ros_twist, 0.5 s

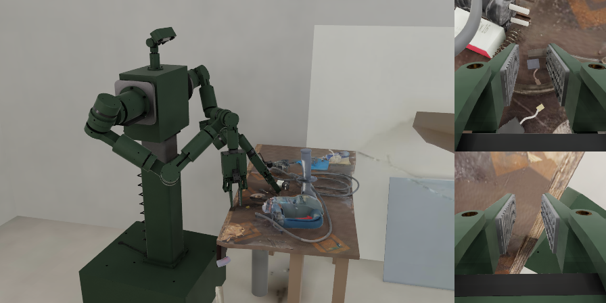R 450 -215 78, 4 4 -100, -85 -53 -6, 25. L 542 96 20, 51 26 -82, 45 -89 0, 27. Camera 943 -1678 857, -32 88 -34, 94 34 0

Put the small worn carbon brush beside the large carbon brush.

right_twist: {linear: {x: 0.000, y: 0.000, z: 0.000}, angular: {x: 0.00, y: 0.00, z: 0.00}}
right_gripper: {position: 0.027}
left_twist: {linear: {x: 0.000, y: 0.000, z: -0.001}, angular: {x: 0.00, y: 0.00, z: 0.00}}
left_gripper: {position: 0.016}
